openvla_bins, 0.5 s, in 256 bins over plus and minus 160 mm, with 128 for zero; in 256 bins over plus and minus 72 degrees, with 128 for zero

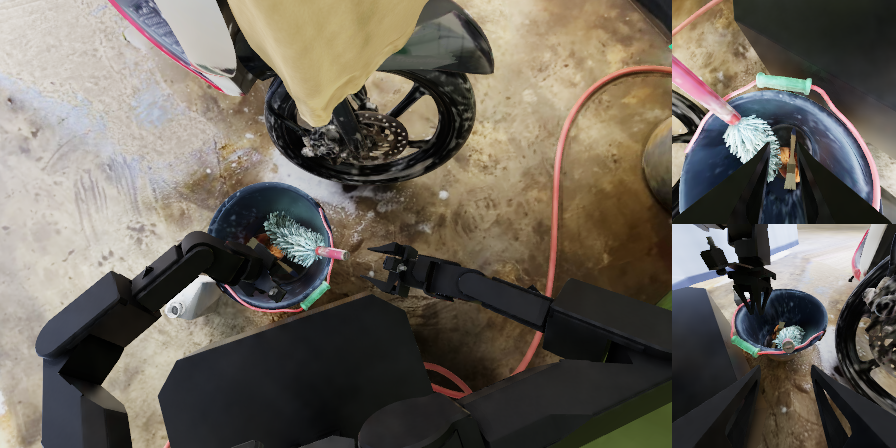R 73 86 823, -85 -15 51, 26 -95 15, 57. L -131 123 885, 51 29 81, -56 83 6, 30. Camera 1155, -1 -15 -99

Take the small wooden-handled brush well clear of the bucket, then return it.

128 128 128 128 128 128 147 128 128 128 128 128 128 78
